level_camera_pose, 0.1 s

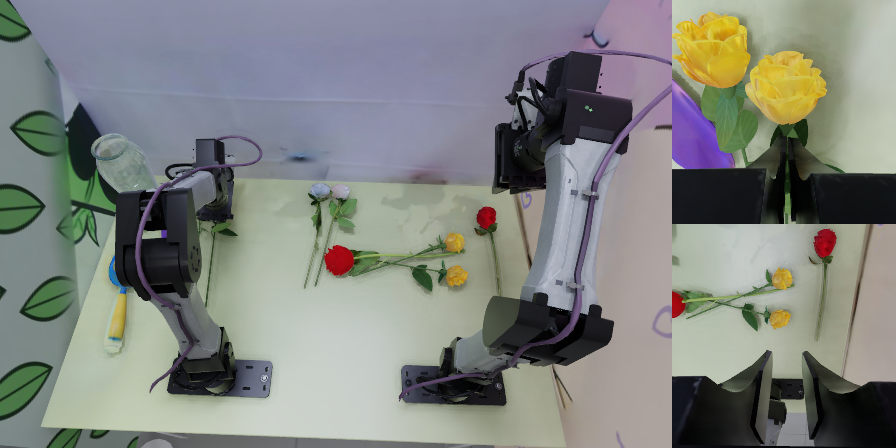R 290 569 420, 1 89 46, 100 1 -3, 26. L -286 852 529, -20 89 40, 98 21 4, 1. Camera 870, 0 86 52, 100 0 0
R572642355501589546600501497026 L429713382480589540598521504001

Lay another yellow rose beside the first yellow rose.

R573642355501589546600501497026 L429713382480589540598521504000
